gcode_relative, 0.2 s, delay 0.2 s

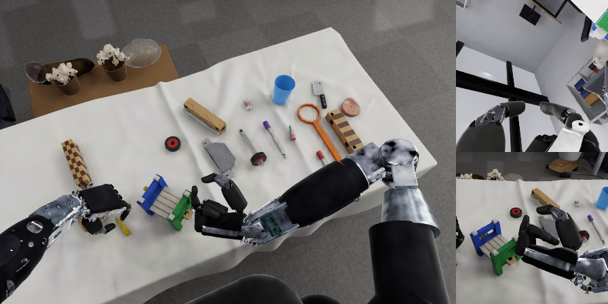R 339 -40 201, 92 34 20, -19 83 -53, 18, tips 27 22 142, 16 62 140, 2 26 75, -14 30 76, -32 34 79. L 386 173 33, -19 -8 -98, 36 -93 0, 18, tips -15 28 139, -5 70 135, 6 33 70, 22 35 69, 39 39 69. Camera 125 -7 764, 41 -18 -89, -39 -92 1

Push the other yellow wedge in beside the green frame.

T1 G91 G1 X0.0 Y0.0 Z0.0 A0.0 B0.0 C0.0 S23.3
T2 G91 G1 X-0.1 Y0.0 Z-7.0 A0.0 B0.0 C0.0 S25.4
